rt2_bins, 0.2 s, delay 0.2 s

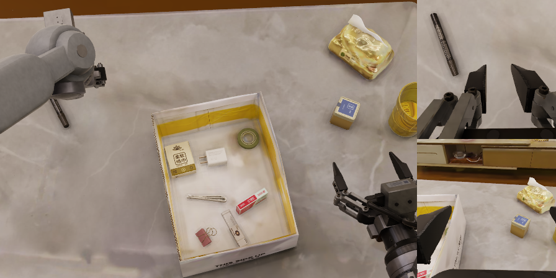R 414 -209 252, 96 14 -26, 14 -99 -2, 98. L 641 279 145, 37 5 -93, 14 -99 0, 29. Camera 106 65 1064, 40 -2 -92, -5 -100 0

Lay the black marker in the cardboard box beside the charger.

0 128 128 128 128 128 128 0 134 146 119 127 131 144 182
